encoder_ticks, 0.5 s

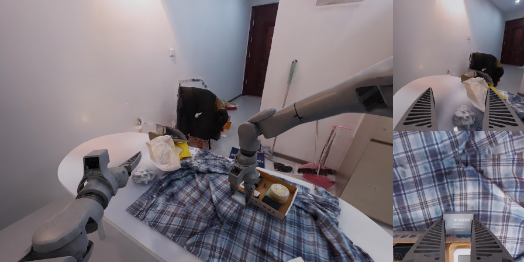R joints 37 -34 -136 -94 16 -2 54, 361 -166 25, 0 0 -100, 69 73 0, 59. L joints 106 -3 -6 -159 -2 44 3, 360 300 256, 97 15 -17, 15 -99 0, 119. Base. Camera -124 25 605, 89 0 -46, -1 -100 -1
2470,1662,500,979,2233,2022,2661,59,3250,2014,1984,235,2029,2544,2084,119,0,0,2048

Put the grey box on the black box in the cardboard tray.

2521,1644,502,943,2249,2017,2694,58,3250,2014,1984,235,2029,2544,2084,119,0,0,2048
